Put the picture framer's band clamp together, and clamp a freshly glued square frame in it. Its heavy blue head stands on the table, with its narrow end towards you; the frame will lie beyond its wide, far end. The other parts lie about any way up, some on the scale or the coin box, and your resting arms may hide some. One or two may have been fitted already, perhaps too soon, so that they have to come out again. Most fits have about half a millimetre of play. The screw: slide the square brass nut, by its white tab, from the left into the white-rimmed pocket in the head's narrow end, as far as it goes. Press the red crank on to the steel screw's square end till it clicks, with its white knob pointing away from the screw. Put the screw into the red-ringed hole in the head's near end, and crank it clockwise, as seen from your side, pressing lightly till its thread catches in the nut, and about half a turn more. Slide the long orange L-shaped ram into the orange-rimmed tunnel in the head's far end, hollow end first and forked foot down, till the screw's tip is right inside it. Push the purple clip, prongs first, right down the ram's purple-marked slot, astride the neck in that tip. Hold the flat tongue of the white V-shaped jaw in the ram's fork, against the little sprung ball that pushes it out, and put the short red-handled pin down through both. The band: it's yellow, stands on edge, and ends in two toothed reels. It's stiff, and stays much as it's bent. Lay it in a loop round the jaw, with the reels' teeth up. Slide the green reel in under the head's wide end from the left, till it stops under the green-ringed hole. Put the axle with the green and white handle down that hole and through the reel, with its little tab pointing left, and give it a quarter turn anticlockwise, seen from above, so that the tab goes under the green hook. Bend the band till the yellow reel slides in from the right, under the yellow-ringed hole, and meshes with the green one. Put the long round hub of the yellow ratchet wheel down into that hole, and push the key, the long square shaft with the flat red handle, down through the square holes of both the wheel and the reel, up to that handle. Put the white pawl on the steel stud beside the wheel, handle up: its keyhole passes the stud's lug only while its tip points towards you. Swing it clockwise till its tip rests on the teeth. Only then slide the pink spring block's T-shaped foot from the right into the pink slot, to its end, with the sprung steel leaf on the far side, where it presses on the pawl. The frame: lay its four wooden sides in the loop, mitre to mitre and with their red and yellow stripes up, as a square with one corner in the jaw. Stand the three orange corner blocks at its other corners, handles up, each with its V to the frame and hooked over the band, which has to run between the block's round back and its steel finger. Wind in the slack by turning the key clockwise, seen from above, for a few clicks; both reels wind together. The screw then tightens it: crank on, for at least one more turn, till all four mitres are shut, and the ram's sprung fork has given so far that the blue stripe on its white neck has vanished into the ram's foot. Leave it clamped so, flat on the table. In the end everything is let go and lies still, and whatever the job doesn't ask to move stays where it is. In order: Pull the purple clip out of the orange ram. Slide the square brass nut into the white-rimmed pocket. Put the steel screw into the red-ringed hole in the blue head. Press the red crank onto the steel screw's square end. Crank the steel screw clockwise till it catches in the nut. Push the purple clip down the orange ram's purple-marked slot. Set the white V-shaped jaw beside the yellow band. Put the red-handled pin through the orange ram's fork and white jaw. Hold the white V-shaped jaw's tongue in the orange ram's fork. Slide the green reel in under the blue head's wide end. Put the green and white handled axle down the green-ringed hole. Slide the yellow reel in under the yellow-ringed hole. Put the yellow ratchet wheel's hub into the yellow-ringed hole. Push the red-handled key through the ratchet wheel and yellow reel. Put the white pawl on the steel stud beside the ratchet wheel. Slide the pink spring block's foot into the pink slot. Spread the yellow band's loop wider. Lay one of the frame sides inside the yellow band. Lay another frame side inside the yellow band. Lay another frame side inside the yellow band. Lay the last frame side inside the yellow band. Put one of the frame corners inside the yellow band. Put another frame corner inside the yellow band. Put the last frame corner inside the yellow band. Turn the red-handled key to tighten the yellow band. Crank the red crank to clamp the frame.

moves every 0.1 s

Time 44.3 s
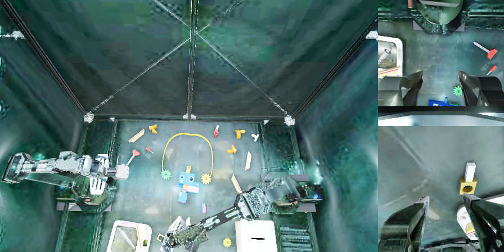C564 R484793260481598512449501414041 L423743308508600501500499600052

R493495484498498499500
R494495483
R494494484498498499500
R495494484
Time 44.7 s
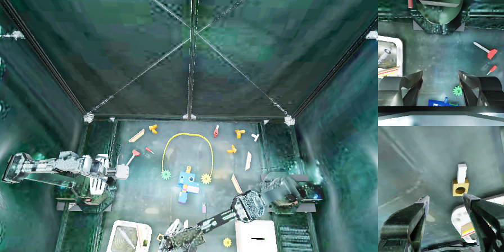C564 R482793257484598510449501414041 L423743308508600501500499600052

R496494484498498499500
R496494483
R496494484498497500500
R497494484498497499500
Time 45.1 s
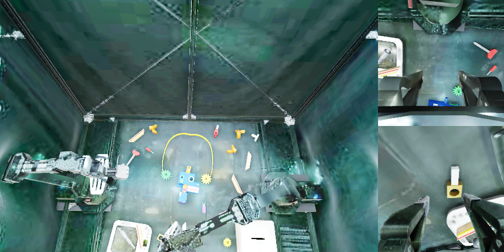C564 R482793254487599509449501414041 L423743308508600501500499600052

R497494484498497499500
R498495485498497499500
R499495486498497500500
R499494487498498500500
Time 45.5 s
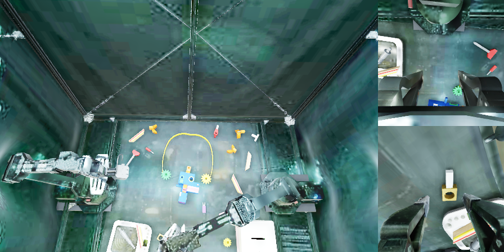C564 R481793252489599508449501414041 L423743308508600501500499600052

R499493488499498501500
R499493490499498502500
R499494492499497502500
R499494493499497502500
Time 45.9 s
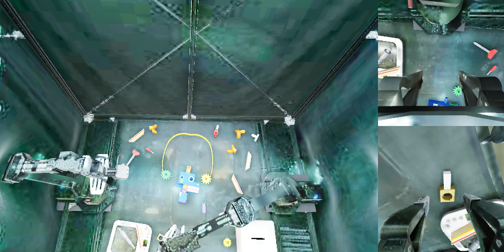C564 R481793251490599507449501414041 L423743308508600501500499600052

R500494493
R500493493
R500492493
R499491493
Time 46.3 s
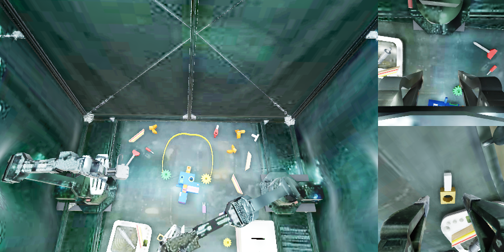C564 R481794251490599507449501414041 L423743308508600501500499600052

R499490493
R499490493
R499489492499498502500
R499489492499498502500
R498489492499498503500
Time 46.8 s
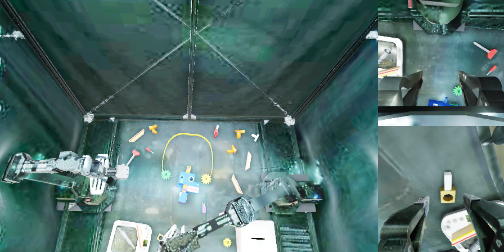C564 R482793251490599507449501414041 L423743308508600501500499600052

R499491492499498502500
R499492492499498502500
R498489489499498502500
R498485486499498502500
R499488488499498502500
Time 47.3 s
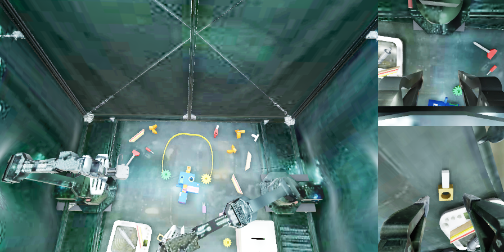C564 R481792250490599507449501414041 L423743308508600501500499600052

R500491489499498502500
R499492492499498502500
R499493493499498502500
R499496495499498502500
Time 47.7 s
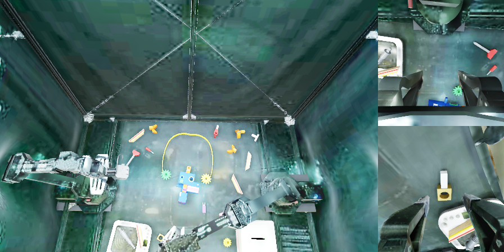C564 R481792249490599507449501414041 L423743308508600501500499600052

R500499497
R500496499499498502500
R498489498498498503500
R497483498498499504500
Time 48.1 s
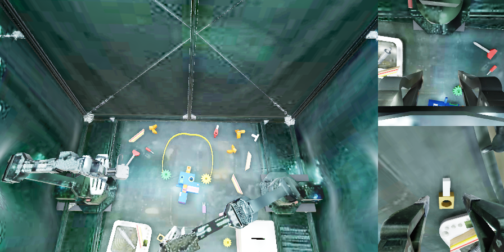C564 R482796249492599508450503413041 L423743308508600501500499600052

R496482498498499504500
R496483498499499504500
R496483498499499504500
R496482498499499504500
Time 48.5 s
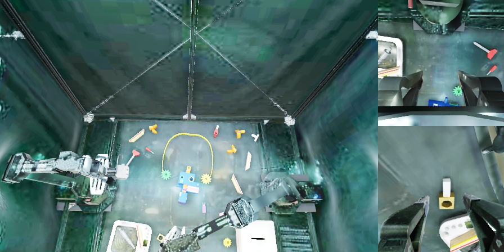C564 R482796249491599508450502413041 L423743308508600501500499600052

R496482497498499503500
R496482497498499503500
R495483498499499504500
R495484498499499504500
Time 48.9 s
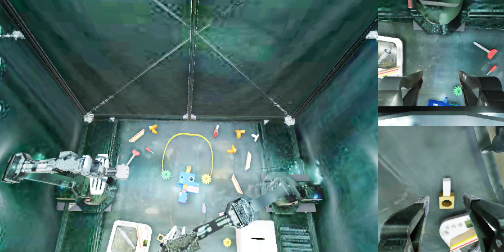C564 R482796249491599507450502413041 L423743308508600501500499600052

R495484498499499504500
R496484498499499503500
R496484497498499503500
R496485497498499503500
R495485498499499504500
R495485498499499504500
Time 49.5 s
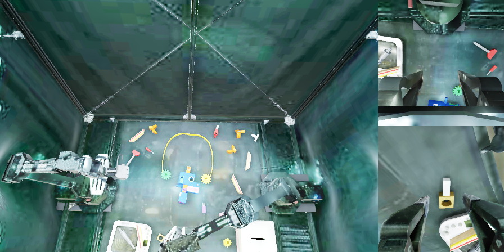C564 R482795249491599507450502413041 L423743308508600501500499600052

R496485498499499503500
R496485498499499503500
R496485498499499503500
R495486497498499503500
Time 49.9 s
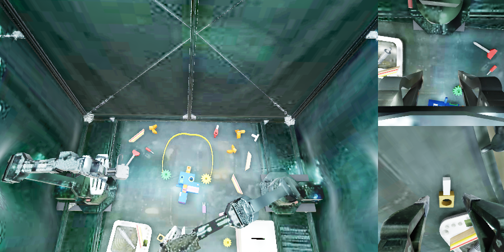C564 R482795249491599507450502413041 L423743308508600501500499600052

R495486497498499503500
R496487498499499503500
R497488498499499503500
R496489498499499503500
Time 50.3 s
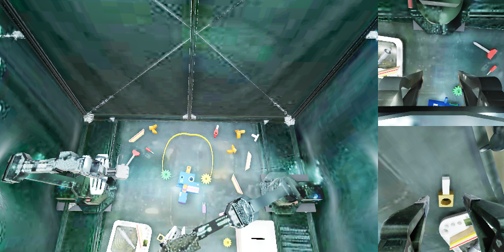C564 R482795249491599507450502413041 L423743308508600501500499600052

R496488498499499503500
R496487498499499503500
R496487498499499503500
R496487498499499503500
R496487498499499503500
R496487498499499503500
R496487498499499503500
R495483498499499503500
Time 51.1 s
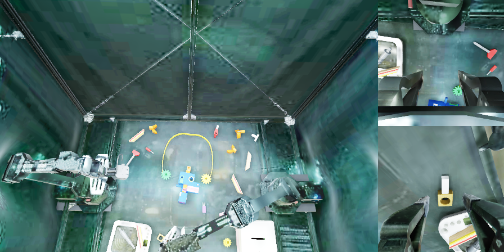C564 R482794249490599507451501413041 L423743308508600501500499600052

R495480497
R497487498
hold
R500507500
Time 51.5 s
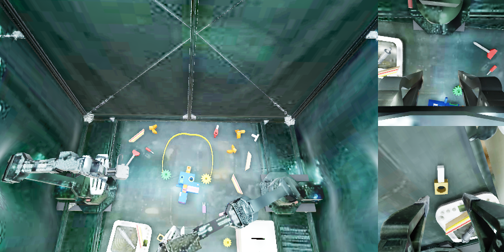C564 R481787249487599505451498413041 L423743308508600501500499600052

R500508500
R502511500
R502514501
R503513501
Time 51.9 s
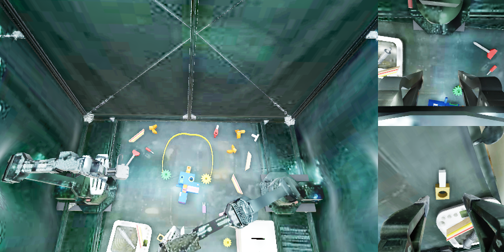C564 R481791249489599506451500413041 L423743308508600501500499600052

R502504500
hold
R500497500
R500497500
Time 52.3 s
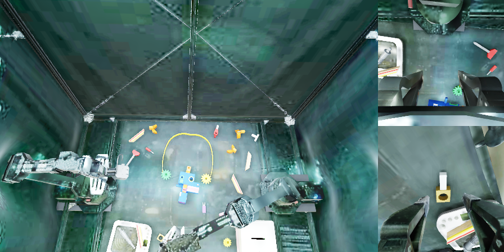C564 R481792249489599506451500413041 L423743308508600501500499600052

R500497500
R500497500
R500497500
R500497500
R500497500
R500497500
R500497500
R500496500
R500496500
R500498500
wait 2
R500505500
R499511500
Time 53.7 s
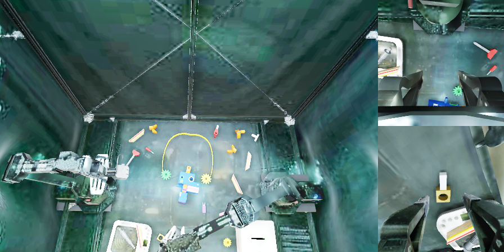C564 R481793249489599506452500412041 L423743308508600501500499600052

R499516501500501500496
R499518501
R499520502500501500494
R499523501
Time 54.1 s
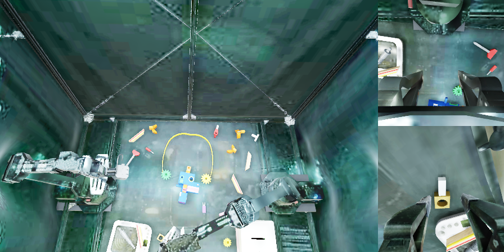C564 R481797249488599506452499412037 L423743308508600501500499600052

R500517502
R501518502
R501520502
R501521503
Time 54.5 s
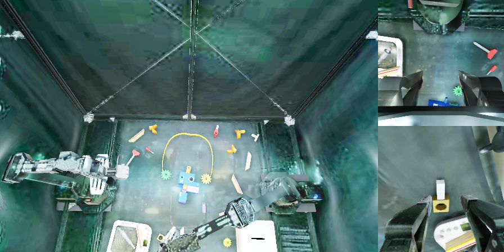C564 R480800248486599505452498412035 L423743308508600501500499600052

R502519502
R502520503
R503521503501501497500
R503522503501501497500
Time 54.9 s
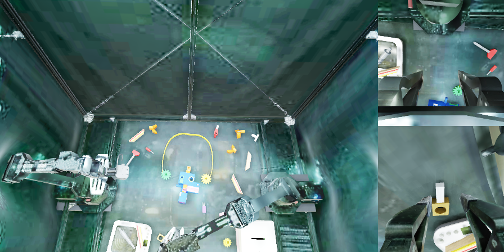C564 R480801248486599505452498412035 L423743308508600501500499600052

R503523503501501497500
R502521503
R502518503
R502515503
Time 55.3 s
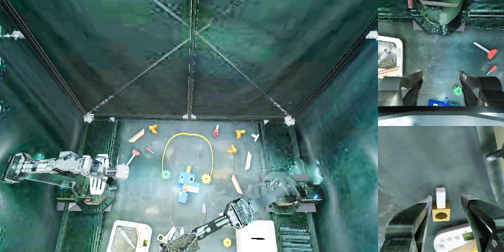C564 R480804248487599505452498412035 L423743308508600501500499600052

R502513503
R502512503
R502509503
R502508502
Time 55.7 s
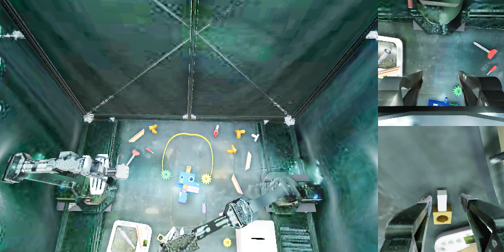C564 R480806249487599506451499413035 L423743308508600501500499600052

R502508502
R502507502
R502507502
R501507502
R501507502
R501506502
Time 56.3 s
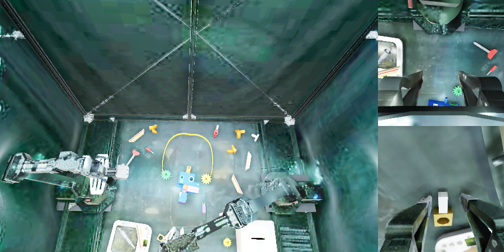C564 R480806249488599506451499413035 L423743308508600501500499600052

R501505502
R501504501
R501504501
R501504501
R501504501
R501504501
R501504501
R501504501
R501504501
R501503501
R501504501
R500502500
hold
R500501500500500500465
R500501500500500500465
